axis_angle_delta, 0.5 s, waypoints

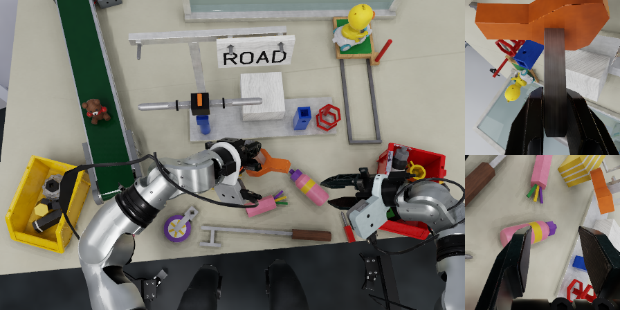R 269 -172 113, 12 76 -64, 66 42 62, 41. L 359 -30 133, 47 -56 -68, 28 82 -49, 14. Camera 138 14 821, 28 0 -96, -2 -100 0

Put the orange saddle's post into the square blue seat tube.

right position: 1.4 6.0 0.1; rotation: 0.89 0.32 -0.32 32.9; gripper: 3.6
left position: -2.8 5.2 4.4; rotation: -0.32 -0.77 -0.56 11.4; gripper: 0.0
